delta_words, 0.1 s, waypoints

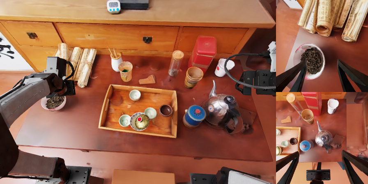R 364 398 266, 2 88 47, 100 1 -6, 98. L -368 605 387, -36 84 40, 92 25 30, 70. Camera 709, -1 85 53, 100 1 0

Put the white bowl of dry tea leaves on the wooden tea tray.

R right 0 tipaway 0 L left 6 down 7 near 1 tipnear 1 ccw 1 tipleft 1 close 1
